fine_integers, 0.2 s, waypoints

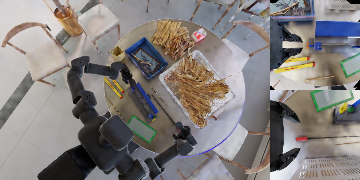R 435 -321 62, 4 17 -99, 100 -7 3, 108. L 359 293 90, -2 -17 -99, -100 10 0, 25. Camera 182 -24 1450, 13 16 -98, 78 -62 0
43548,-32120,6177,-22168,-20772,-2171,10800,35920,29262,8979,20184,-22304,1713,2545

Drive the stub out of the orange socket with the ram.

43358,-32082,5673,-21781,-21338,-1424,10800,35921,29265,8977,20167,-22327,1735,2568
